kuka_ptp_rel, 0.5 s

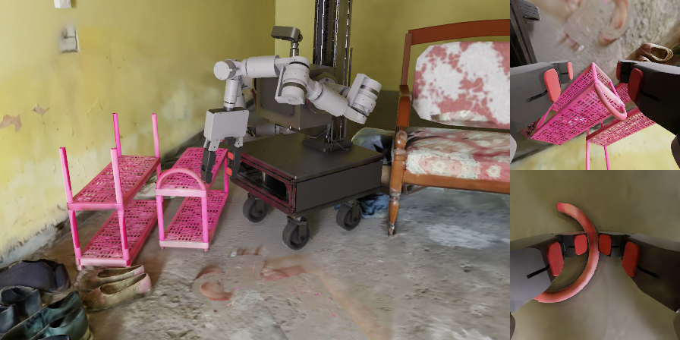R joints -99 90 -67 -85 11 72 -35, -462 -417 16, -42 -7 -90, -16 99 0, 3. L joints -30 95 22 -64 53 -73 22, 405 38 387, 10 -15 -98, 99 8 9, 106. Camera 1239 1547 1042, -52 -78 -34, -83 56 0

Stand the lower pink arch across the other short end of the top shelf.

R: PTP_REL {A1 -1.27, A2 -0.19, A3 0.29, A4 -11.60, A5 -1.12, A6 12.66, A7 2.05}
R: GRIP(0.0)
